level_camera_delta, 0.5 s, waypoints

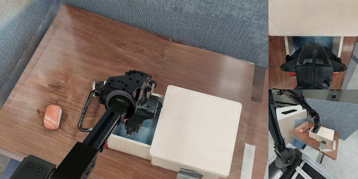R 4 691 260, 0 100 0, -27 0 -96, 43. Camera 767, 0 91 42, 100 0 0

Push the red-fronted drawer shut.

R501504498500501500508
